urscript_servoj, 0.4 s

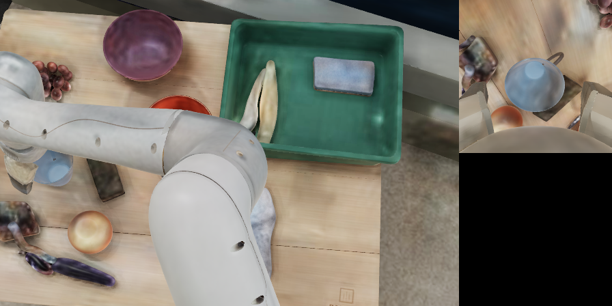R joints 26 59 59 60 -45 80 9, 566 318 99, 0 0 -100, 91 -42 0, 124. Camera 217 -39 1242, 32 2 -95, 8 -100 0
servoj([0.4593, 1.0303, 1.0331, 1.0533, -0.7909, 1.4002, 0.1649])
rq_move(5)

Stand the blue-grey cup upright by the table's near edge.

servoj([0.4609, 1.0580, 1.0286, 1.0579, -0.8043, 1.3765, 0.1692])
rq_move(119)
